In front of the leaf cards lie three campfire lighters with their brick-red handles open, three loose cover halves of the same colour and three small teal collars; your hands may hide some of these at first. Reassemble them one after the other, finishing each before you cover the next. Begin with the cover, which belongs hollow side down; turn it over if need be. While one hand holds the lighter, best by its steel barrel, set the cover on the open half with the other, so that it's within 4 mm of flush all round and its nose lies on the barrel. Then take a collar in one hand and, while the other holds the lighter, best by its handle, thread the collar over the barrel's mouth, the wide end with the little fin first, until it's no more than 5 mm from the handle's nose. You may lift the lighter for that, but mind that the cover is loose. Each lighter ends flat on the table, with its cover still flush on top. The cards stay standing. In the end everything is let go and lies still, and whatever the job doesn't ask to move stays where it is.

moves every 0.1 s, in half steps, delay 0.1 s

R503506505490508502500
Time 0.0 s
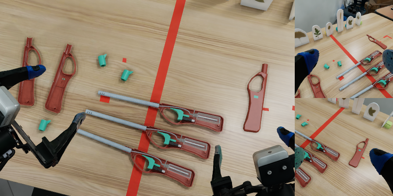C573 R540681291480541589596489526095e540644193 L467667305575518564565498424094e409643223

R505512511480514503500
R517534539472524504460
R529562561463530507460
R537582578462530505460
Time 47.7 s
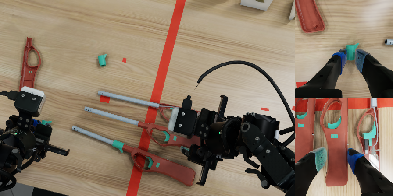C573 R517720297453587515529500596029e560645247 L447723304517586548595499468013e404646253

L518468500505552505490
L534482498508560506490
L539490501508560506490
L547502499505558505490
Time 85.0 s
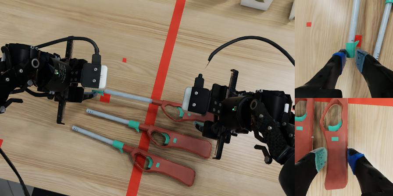C573 R523720310453586520522489597029e557644255 L473720321552585504489512401013e420649279

hold
L514496497501506498490
L525496494501512498490
L537494491501514498490
L539496493500516498490
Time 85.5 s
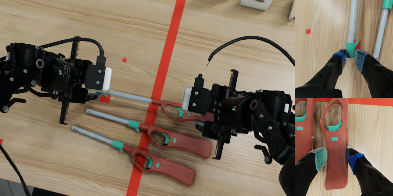C573 R523720310453586520522489597029e557644255 L478720320554584502483513402013e422649281

L547498489500510498490e522492524
L553498490
L555500487
L560498486
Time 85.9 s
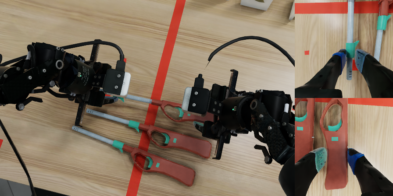C573 R523720310453586520522489597029e557644255 L486720318554584498479512403013e426649284

L555498487
L551500488
L538498495e521498510
L526498498e515496511
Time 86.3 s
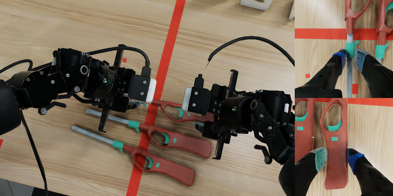C573 R523720310453586520522490597029e557644255 L498719315555584498478512403013e432651284

L511500502
L512500499
L508500500
L506498501
